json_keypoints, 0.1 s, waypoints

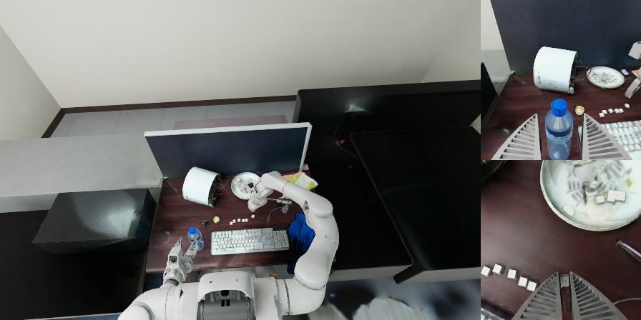R 565 -126 61, 19 11 -98, 46 -89 -1, 12. L 311 203 256, 86 -8 -50, -9 -100 0, 61. Camera -127 -43 1339, 65 -2 -76, -5 -100 -3
{"right": {"points": [542.4, -139.2, 178.0, 557.4, -111.8, 61.0, 572.1, -140.4, 60.6]}, "left": {"points": [208.1, 212.2, 316.7, 307.9, 162.7, 256.6, 315.0, 242.9, 256.3]}}

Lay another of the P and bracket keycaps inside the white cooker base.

{"right": {"points": [623.6, -133.5, 189.7, 647.9, -106.0, 74.7, 659.9, -129.6, 74.6]}, "left": {"points": [208.1, 212.1, 316.4, 307.8, 161.3, 256.6, 315.4, 243.4, 256.2]}}
